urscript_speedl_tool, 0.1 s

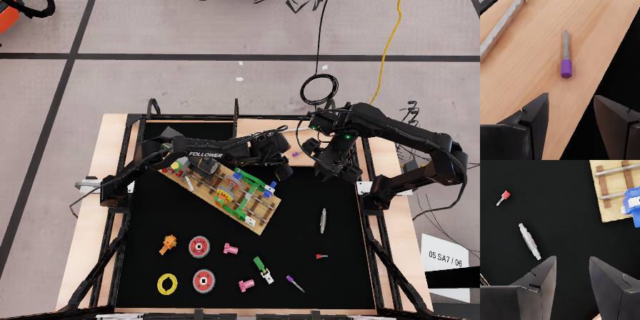R 239 823 319, -24 90 -37, -74 7 66, 24. L 152 943 446, 65 68 33, 45 0 -89, 32. Camera 1043, -1 91 41, 100 1 0

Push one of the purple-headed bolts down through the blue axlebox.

speedl(in_tool([0.000, 0.000, 0.000, 0.00, 0.00, 0.00]), a=5) # right
rq_move(182) # right
speedl(in_tool([-0.006, 0.000, 0.024, 0.00, 0.00, 0.00]), a=5) # left
rq_move(156) # left
